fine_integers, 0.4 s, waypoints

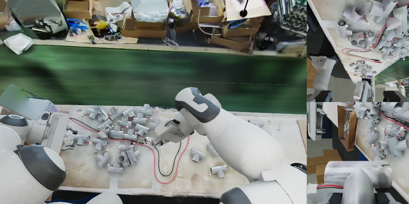R 303 9 237, -49 75 -45, 14 -43 -89, 32. L 305 366 235, -5 -89 -44, 99 0 -12, 53. Camera 57 17 1114, 44 2 -90, 3 -100 -1
30291,931,23716,-20067,-4676,4325,3216,30514,36572,23485,15063,16240,-10599,5340

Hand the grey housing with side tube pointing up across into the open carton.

31900,11224,23644,-15995,-4370,4361,2717,33672,26033,23763,13811,11899,-13177,5398
